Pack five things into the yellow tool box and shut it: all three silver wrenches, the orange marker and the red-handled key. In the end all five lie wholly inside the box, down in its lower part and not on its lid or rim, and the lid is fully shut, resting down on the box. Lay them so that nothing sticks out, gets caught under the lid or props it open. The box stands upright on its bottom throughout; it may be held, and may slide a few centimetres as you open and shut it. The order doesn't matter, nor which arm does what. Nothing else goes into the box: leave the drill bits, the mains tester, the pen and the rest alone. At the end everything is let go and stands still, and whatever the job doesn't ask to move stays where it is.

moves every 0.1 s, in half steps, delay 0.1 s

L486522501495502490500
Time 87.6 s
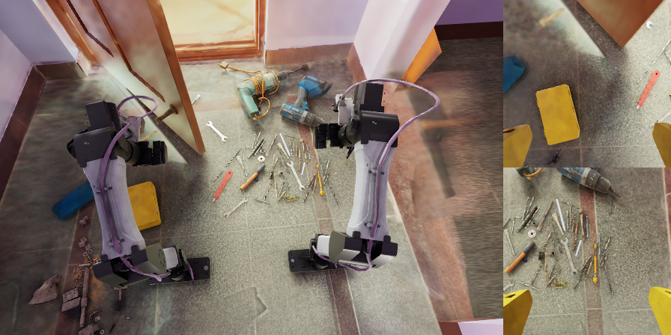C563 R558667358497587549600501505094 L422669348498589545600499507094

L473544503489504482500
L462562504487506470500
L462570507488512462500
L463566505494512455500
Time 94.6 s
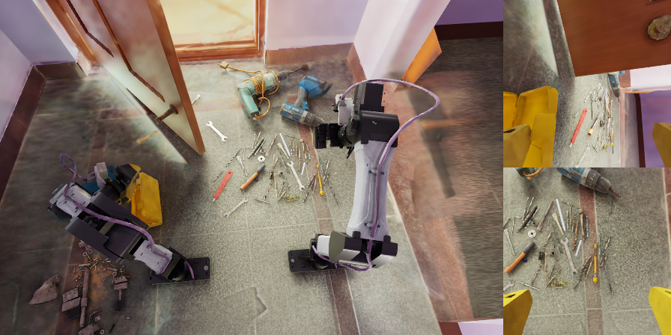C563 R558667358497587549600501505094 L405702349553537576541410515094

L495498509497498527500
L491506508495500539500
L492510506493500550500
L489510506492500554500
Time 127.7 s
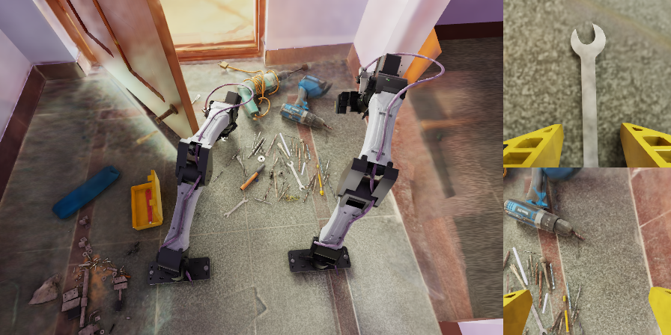C563 R584680396503587549600501492094 L463742419472590532575500566044

L502522489493500496500
L502522489493500496500
L502522489493500496500
L502522489493500496460
L502522489493500496460
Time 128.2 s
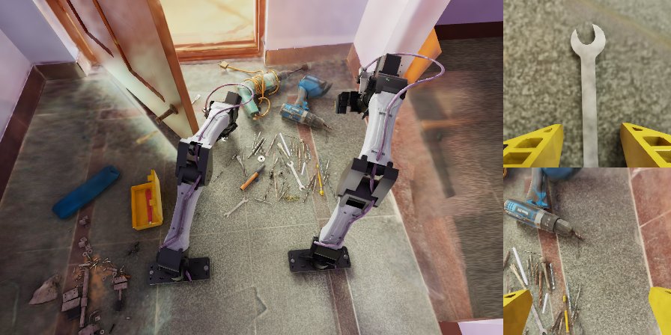C563 R584680396503587549600501492094 L463742419471590533575500566035

L503522487493500496476
L503522487491500498477
L502522489491500498477
L502502489491500498490
L502482489493500496490
L504460490493500496490
L504438490494500498490
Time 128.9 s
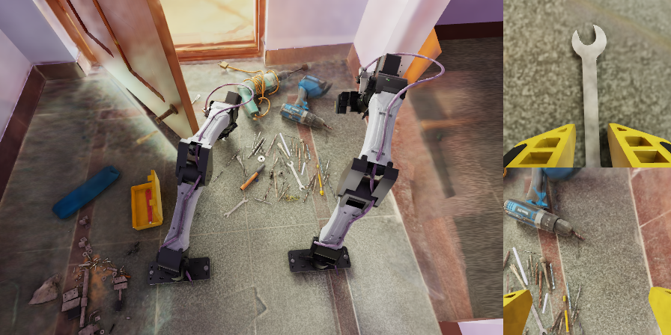C563 R584680396503587549600501492094 L464742419472590532575500566025

L501422493500500497490
L499410499507500498490
L499422501510500498490
L501422508513500498490
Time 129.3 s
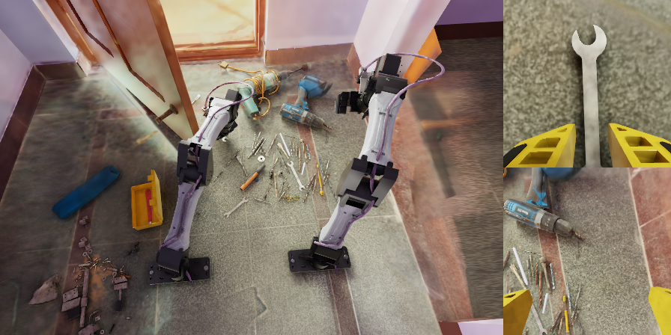C563 R584680396503587549600501492094 L464740416472592526575504566025

L502420515517500496490
L501420517517500496490
L503420518517500496490
L503420518517498496490
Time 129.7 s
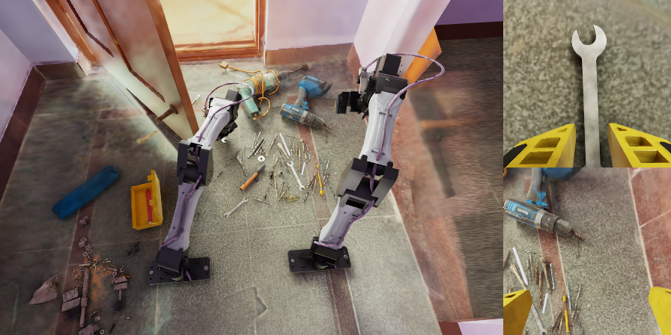C563 R584680396503587549600501492094 L464740415472593525575505566025

L503422518517498496490
L501432514515500498490
L499454507510500498490
L497484503
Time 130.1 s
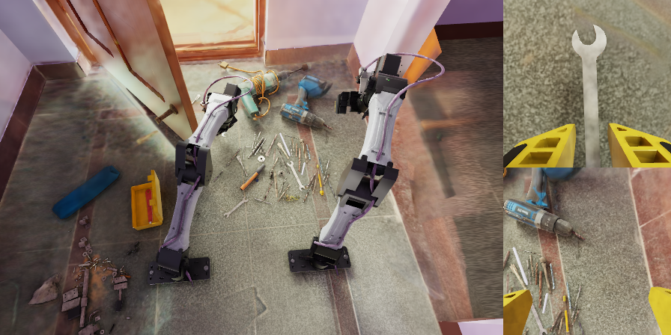C563 R584680396503587549600501492094 L464731417474591531575499566025

L497512500
L496526499
L496524499
L496524499
L497524500
L497524500
L497522500
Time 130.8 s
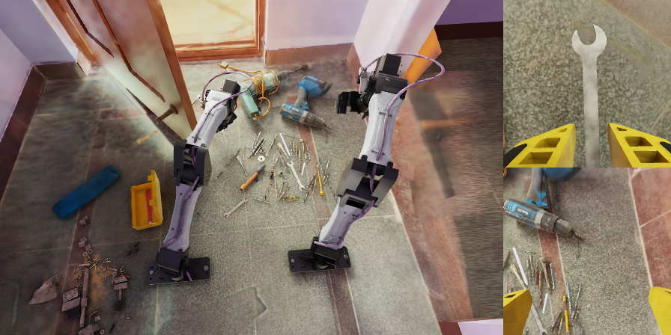C563 R584680396503587549600501492094 L464728417474591533575497566025

L497514500
L497504500
L499496501
L499496501
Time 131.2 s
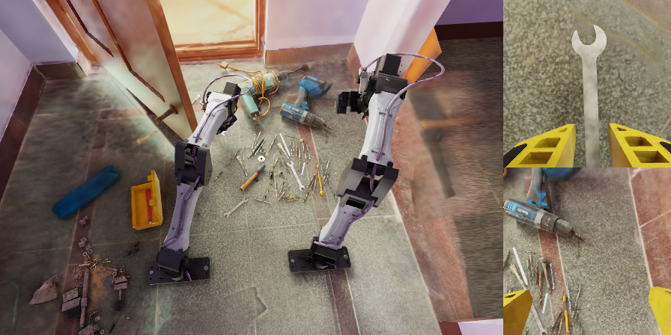C563 R584680396503587549600501492094 L464731417474591531575499566025

L499496501
L499496501
L499496501
L499496501
L501496501
L501496501
L501496501
L509490478497502503490
L516484455493504505490
L523476429490508505490
L529450419493510505490
L540430418501514501490
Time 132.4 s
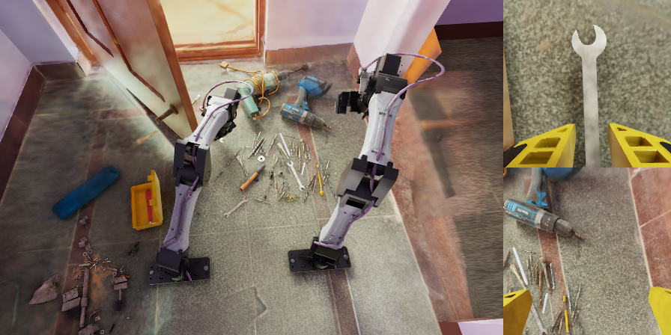C563 R584680396503587549600501492094 L463735409470593523576508565025

L542424422506516500490
L536436420504516498490
L531448420501516499490
L525456418501518499490
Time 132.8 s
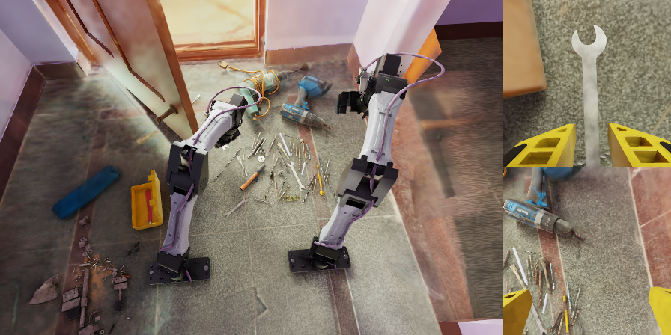C563 R584680396503587549600501492094 L467727396471593524580510559025

L525458415503520497490
L519454412502520494490
L516452415505520491490
L499452419505518491490
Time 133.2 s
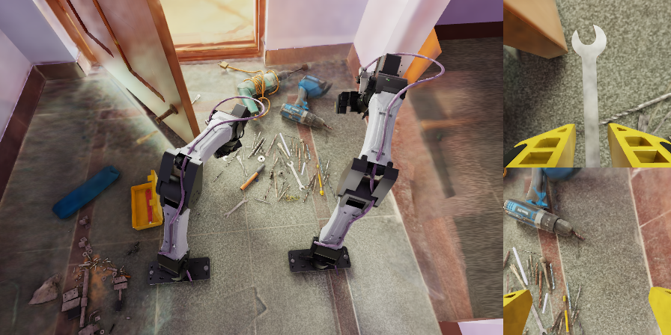C563 R584680396503587549600501492094 L469722382472593525585512552025

L488458420504514490490
L472462427502510489490
L461466433501506487490
L451470441498504487490
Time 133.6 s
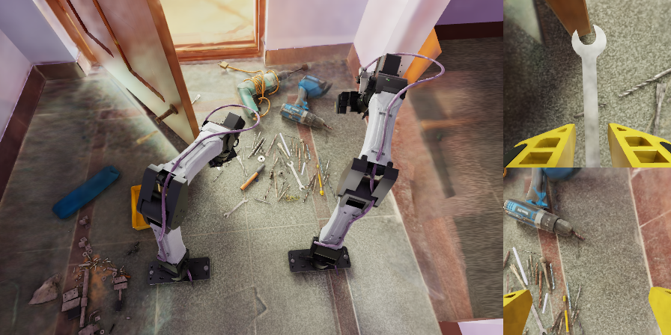C563 R584680396503587549600501492094 L465716370475593528588509547025

L440472447498502487490
L435476450495502488490
L436478449494504489490
L436478449492508488490
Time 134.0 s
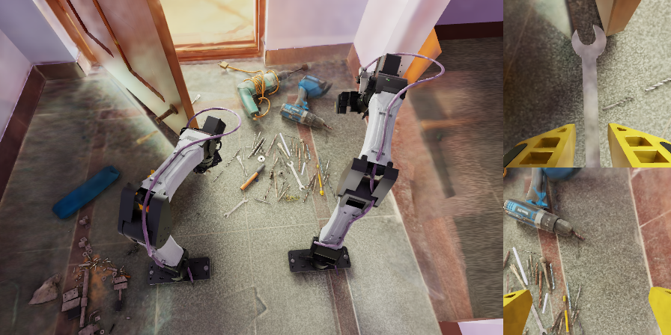C563 R584680396503587549600501492094 L453712363478594528587505550025

L437480444491510486490
L437482444491512486490
L440482444489512485490
L441484445492514485490
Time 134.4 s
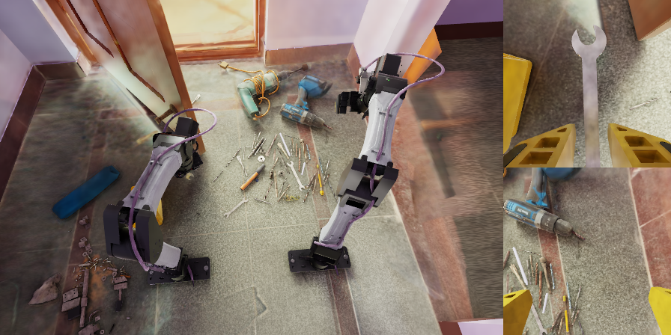C563 R584680396503587549600501492094 L439708358482595526586503551025

L443486444493516483490
L444488445497518482490
L447488448500520482490
L450492451503522481490
